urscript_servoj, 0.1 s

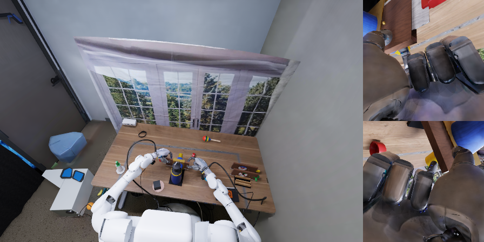R joints -58 -44 -23 -107 -10 0 4, 530 -93 126, 12 76 -64, -99 16 0, 33, tips -46 -147 227, -42 -188 227, -17 -148 123, 4 -150 118, 19 -160 112. L joints 40 43 28 -106 30 -1 -29, 550 53 130, -4 -35 -94, 99 -14 0, 9, tips -63 151 220, -64 169 221, -34 144 124, -13 145 122, 3 152 113. Camera -98 -29 1280, 69 1 -72, 5 -100 4
servoj([-1.0181, -0.7606, -0.4038, -1.8723, -0.1802, -0.0047, 0.0768]) # right
rq_move(166) # right
set_thumb([-0.046, -0.147, 0.227]) # right
set_index([-0.042, -0.188, 0.227]) # right
set_middle([-0.017, -0.148, 0.123]) # right
set_ring([0.004, -0.150, 0.118]) # right
set_little([0.019, -0.160, 0.112]) # right
servoj([0.7000, 0.7543, 0.4919, -1.8470, 0.5163, -0.0146, -0.5132]) # left
rq_move(232) # left
set_thumb([-0.063, 0.151, 0.220]) # left
set_index([-0.064, 0.169, 0.221]) # left
set_middle([-0.034, 0.144, 0.124]) # left
set_ring([-0.013, 0.145, 0.122]) # left
set_little([0.003, 0.152, 0.113]) # left

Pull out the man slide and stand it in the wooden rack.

servoj([-1.0319, -0.7802, -0.3796, -1.8887, -0.1604, -0.0020, 0.0883]) # right
rq_move(158) # right
servoj([0.7008, 0.7518, 0.4941, -1.8522, 0.5193, -0.0085, -0.5149]) # left
rq_move(255) # left
set_thumb([-0.063, 0.150, 0.220]) # left
